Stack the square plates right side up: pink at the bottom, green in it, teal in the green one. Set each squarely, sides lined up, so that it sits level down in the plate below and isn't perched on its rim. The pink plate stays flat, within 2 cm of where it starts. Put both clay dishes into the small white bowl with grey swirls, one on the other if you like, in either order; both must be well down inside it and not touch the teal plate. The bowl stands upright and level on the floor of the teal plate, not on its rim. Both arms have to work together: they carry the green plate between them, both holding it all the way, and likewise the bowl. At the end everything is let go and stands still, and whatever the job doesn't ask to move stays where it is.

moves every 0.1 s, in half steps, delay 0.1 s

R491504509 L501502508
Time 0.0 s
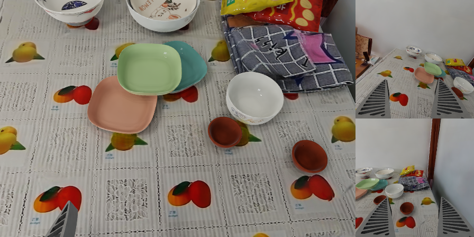C559 R589591279492535593600501508119e581542118 L458593270493536593594472519119e486543110

R483506519498500502500 L503504516
R463514541496500506491 L505512536498502500492e445550518
R447514560495498508491 L508516551496504498492e427570533
R432516579497498508487 L515518573496508498488
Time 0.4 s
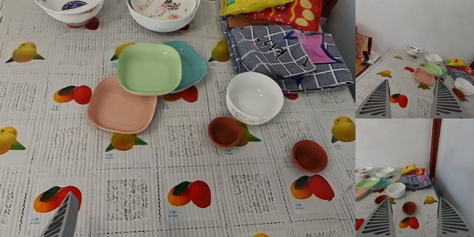C559 R584594284491538592600504508112e580549122 L458595274493538592594471519113e482549113

R423518589497500508492 L516520587496508498493
R421522592495498508487 L515518597498508498488
R423518596495498510491 L512518601498506498492e452600611
R425518597495500510487 L512518603496506498487e453588617
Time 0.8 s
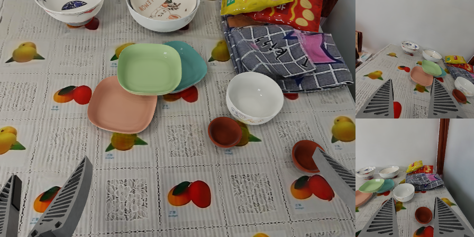C559 R567600302487542590599511509091e575570142 L461601292499542591594470515093e472570132

R423518596495500510492 L512518601496508500492
R421518594495500510487 L510516601498508500487
R421520594495500510492 L510518601498506498492
R419520594495500510487e460524609 L514518601496506498487
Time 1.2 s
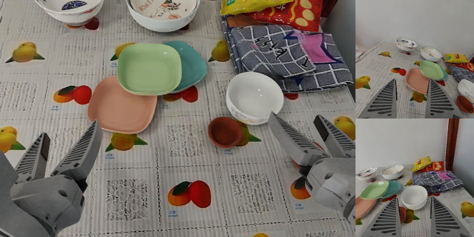C559 R553605317485544588598517508076e567580161 L463606309503545590594470512077e466582151

R419520592495498510492e466518608 L516518602496506498492
R415520592493498510487 L516516602496508498487
R415520592493498512492 L513518599496508498492
R411518592495498512487e470496602 L513518599496506498487
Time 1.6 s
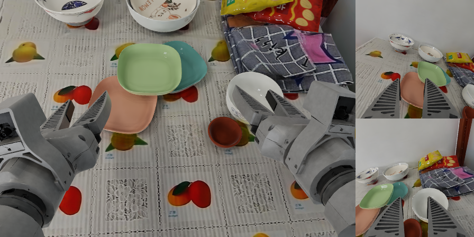C559 R538611334482548586597523507059e559583181 L466612327507548588594468509059e462588173

R419516594495500512491e482494601 L515520599496506498492
R427516597495500510487 L513520597496506498488
R425514597495500510492 L511516597496506498493
R431512585497500510490 L508510585498506498491
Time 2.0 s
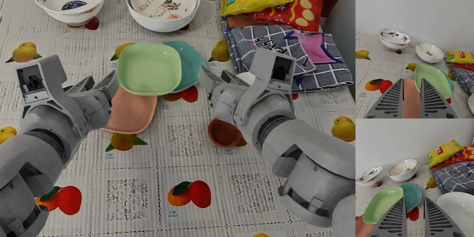C559 R522618351478551583595531507041e554580200 L469618345512551585594466507042e459587192

R438508576497500508494e498482582 L505506573498504500495
R460504553498500506495e515492561 L500502548500502500495
R481498537 L501498534
R493496519 L499498518
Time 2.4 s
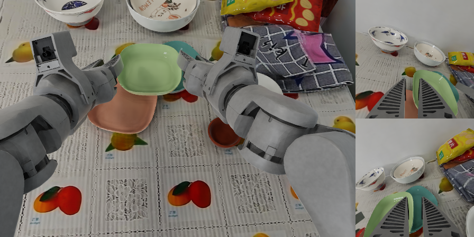C559 R512621363475552582593535506032e553577213 L470620357515552584594466505033e457585204

R491494507 L499498508
R496492504 L500496504
R496494502
R496494502
R496494502
R496494502
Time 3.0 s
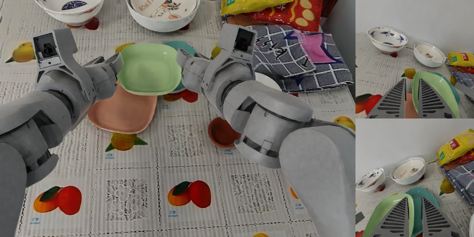C559 R511621364475552582593535506032e553577215 L470620359515552584594466504032e456584205

R498496502
hold
hold
hold
